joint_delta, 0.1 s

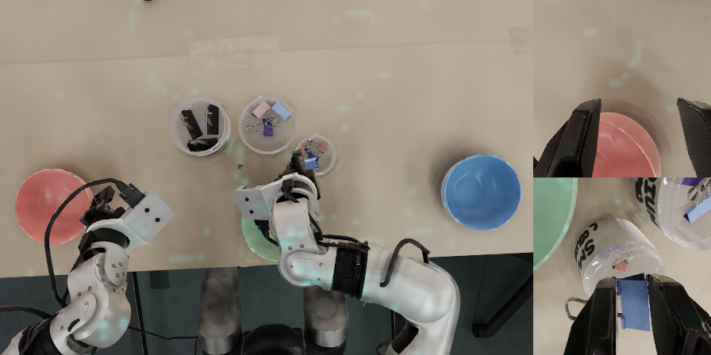R joints -100 -34 83 -6 -8 69 71, 335 -53 90, 36 -12 -93, 91 25 32, 16. L joints -87 86 -63 -32 -54 82 -14, 295 227 111, 47 15 -87, -74 -48 -48, 44. Camera 338 -4 722, -2 1 -100, -3 -100 -1

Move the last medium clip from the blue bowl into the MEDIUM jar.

R493637491796489257427484 L500500500500500500500501
